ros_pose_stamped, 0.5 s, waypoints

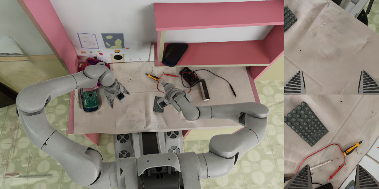R 482 -135 111, 58 3 -82, 67 54 50, 98. L 437 154 109, 0 -10 -99, -57 82 -9, 119. Camera -42 41 1258, 40 -2 -92, -9 -100 -2
right_pose: {position: {x: 0.4822, y: -0.1353, z: 0.1113}, orientation: {x: 0.451, y: 0.839, z: 0.159, w: 0.258}}
right_gripper: {position: 0.0981}
left_pose: {position: {x: 0.4374, y: 0.1540, z: 0.1090}, orientation: {x: 0.298, y: -0.953, z: 0.049, w: 0.015}}
left_gripper: {position: 0.1192}

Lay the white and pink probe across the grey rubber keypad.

right_pose: {position: {x: 0.4902, y: -0.1412, z: 0.1046}, orientation: {x: 0.295, y: 0.918, z: 0.090, w: 0.248}}
right_gripper: {position: 0.0923}
